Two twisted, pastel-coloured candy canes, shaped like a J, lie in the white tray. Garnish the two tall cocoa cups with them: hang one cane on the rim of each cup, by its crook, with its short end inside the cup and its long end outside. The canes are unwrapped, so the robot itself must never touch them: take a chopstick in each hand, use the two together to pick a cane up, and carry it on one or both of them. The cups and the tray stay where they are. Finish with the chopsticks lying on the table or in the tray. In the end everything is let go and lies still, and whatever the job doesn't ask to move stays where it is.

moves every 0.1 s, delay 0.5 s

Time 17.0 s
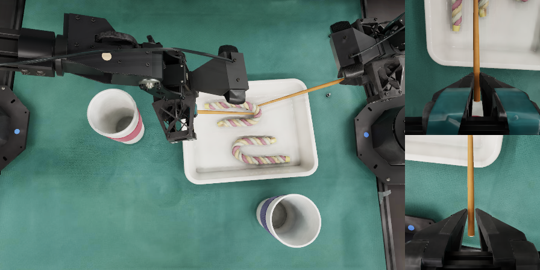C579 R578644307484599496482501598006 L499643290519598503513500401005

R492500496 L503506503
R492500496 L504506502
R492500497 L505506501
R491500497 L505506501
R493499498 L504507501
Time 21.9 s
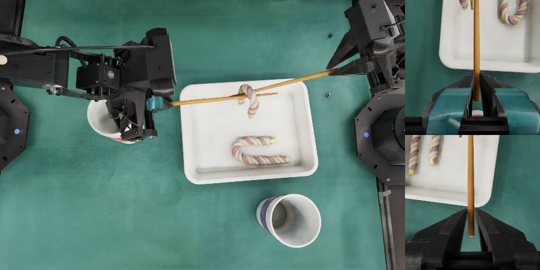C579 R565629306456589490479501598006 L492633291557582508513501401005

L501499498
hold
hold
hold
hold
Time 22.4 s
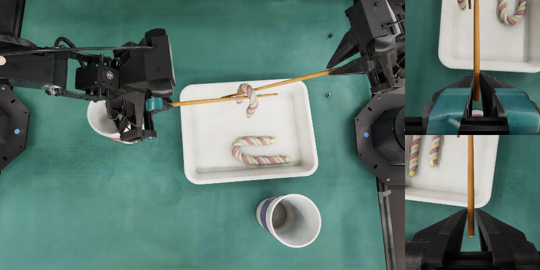C579 R565629306455589490480501598006 L492633290557582508513500401005

hold
R500500499 L500498500501500498496
R501500498 L500495500501500496496
R504499496 L500492500501500495496
R506498496 L500490500501500495496
R516496496 L499487501501500496496
R523494498 L500484501501500496496
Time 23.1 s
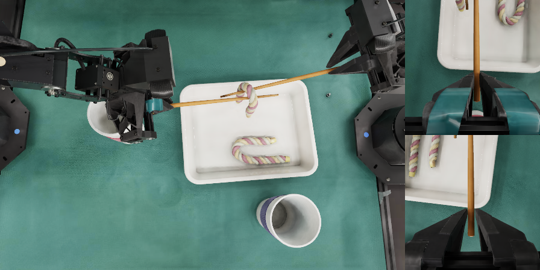C579 R565629306455589490480501598006 L492632290558581508513500401005

R533493500 L500480501
R538492501 L501477500
R535494497499501497496 L504474492
R529496493499502495496 L508471485
R518500487499501493496 L512472475
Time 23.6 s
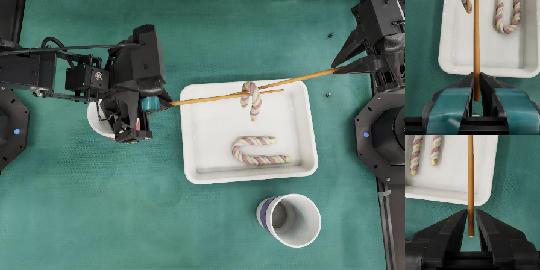C579 R568627306454588491480500598006 L492628289563577508513500401005

R511503485500501492496 L513474469
R506504486500500493496 L512479472
R502505484501499493496 L513483471
R501507483500501492496 L515484470
R500508481501500491496 L515484467
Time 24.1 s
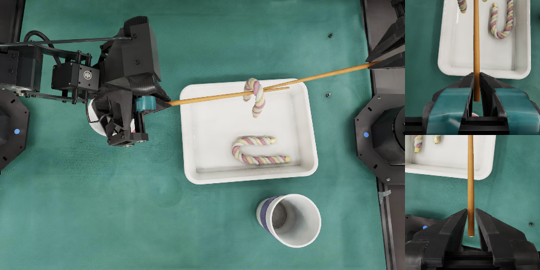C579 R581622306457590493482499598006 L492619286564576509514500401005

R500509482501500491496 L515483465
R500509482501500491496 L516482465
R500508484501500491496 L516483466
R501508489501500493496 L511488479
R501507491501500494496 L510489483
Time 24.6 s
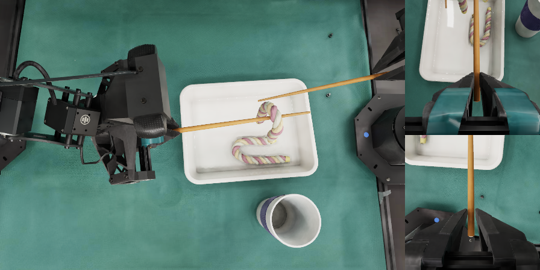C579 R582623300467594495486500599006 L497610270564576508513499401005

R501506492501501494496 L511489485
R501507491501500494496 L511489483
R501506492501499494496 L509491484
R501505494500499495496 L508492488
R501504497500499496496 L506494495
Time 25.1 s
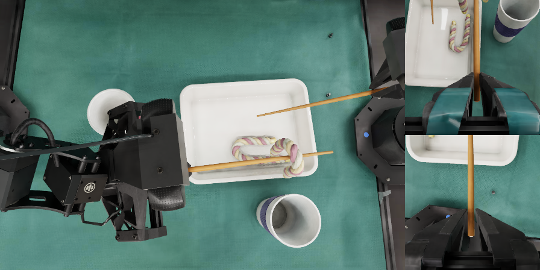C579 R582624294475597497489500599006 L501604257564576508513499401005

R501503498501500497496 L506495496
R500502497 L506494496
R500502496501499497496 L506494495
R500503497501499497496 L506493494
R500503497501500497496 L506494494
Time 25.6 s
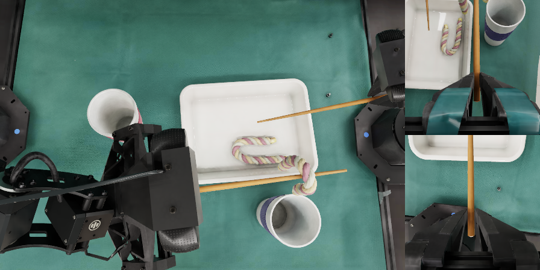C579 R582626291481598497489501599006 L504601250564576508513500401005

R500502497 L506495494
R500501498 L505495498
L505496500
L504497502
R501502501 L504497502
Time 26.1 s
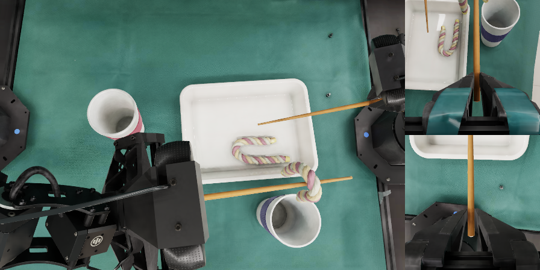C579 R582626290483599498491501600005 L505600247564576508513500401005

L504497503
L504496502
L503499502
L502499501
hold
hold
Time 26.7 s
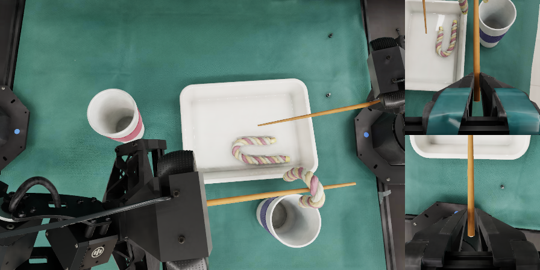C579 R581626289484599498490500600005 L505599246564576508513500401005

hold
hold
hold
L499503499
L498506497
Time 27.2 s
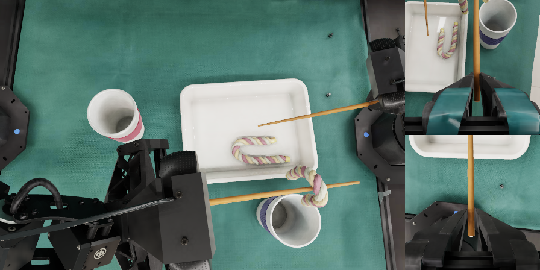C579 R581626289484599498490500599005 L506599246564576509513501401005

L498512494
L497519491501500501496
L496528488
L497532488501501503496
L498535492501501503496
L499535495501501503496
L499535502501501504496
L498533507501501504496
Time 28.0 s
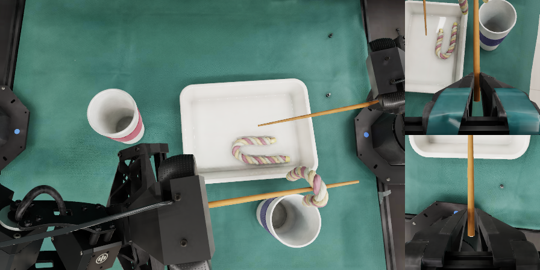C579 R581626289484599498490500599005 L506602245565575510515500401005

L497533512500501504496
L498533515500500504496
L498532511
L497534506
L497534502
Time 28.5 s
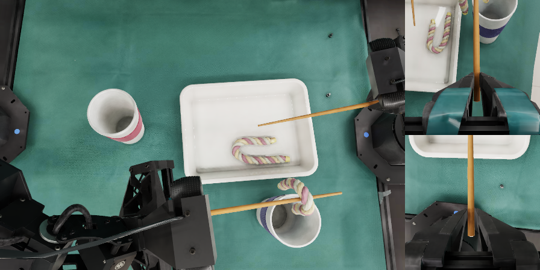C579 R581626289484599498490500599005 L507613242563577509514500401005

L497534502
L494530502
L491529500
L482523499
L474518496
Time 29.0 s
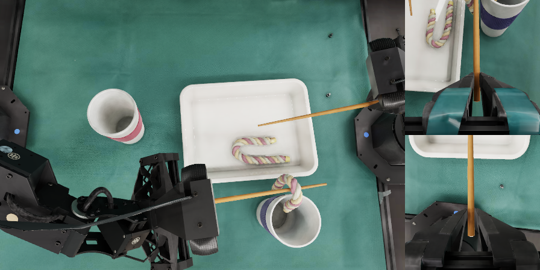C579 R581626289484599498490500599005 L507626246561579509514500401005

L463511494
L457502492
L468499495
L468498496
L468498499
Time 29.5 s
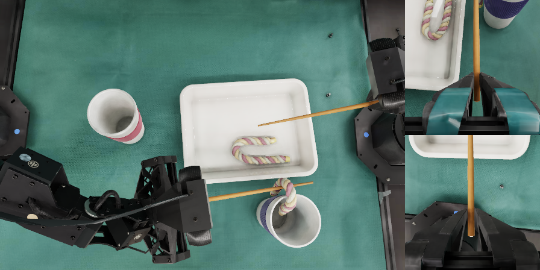C579 R581626289484599498490500599005 L504636246560579510516501401005

L468497498
L470493497
L471488499
L477486500
L482488501
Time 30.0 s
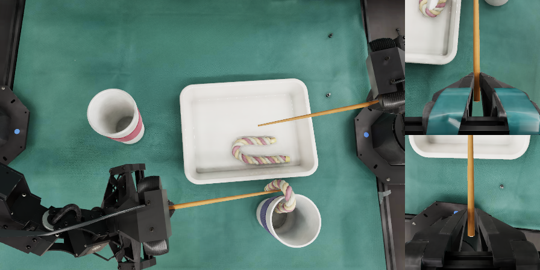C579 R581626289484599498490500599005 L492636243561579509515500401005

L489494501
L492499501
L495500500
L495501500
L496502500
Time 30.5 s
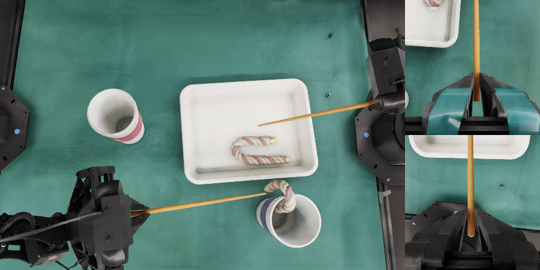C579 R581626289484599498490500599005 L482630242561579509515500401005

L496501500
L496502500
L497502501
L498503501
L499503502
hold
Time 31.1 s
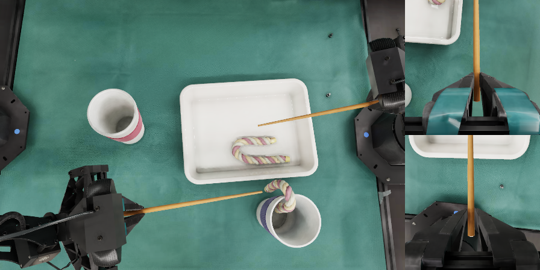C579 R581626289484599498490500599005 L481629242561579509515500401005

hold
hold
hold
R500503497 L499501505500499504496
R500505495 L497502509499499508496
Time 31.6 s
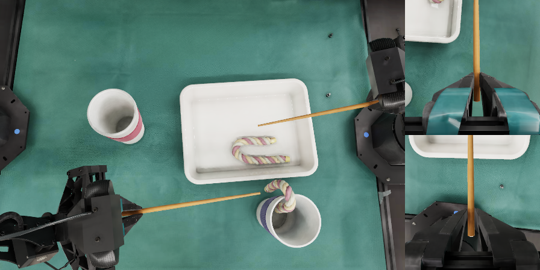C579 R581626289484599498490500599005 L480629242560579509514501401005

R499508492 L497503516498497512496
R499509491 L499500519496496514496
R499511489 L499500521495496516496
R500512488 L498502522495495518496
R499512489 L498502521495495518496
R499510491500500501496 L498503518496496516496
R499507493 L500502514497496513496
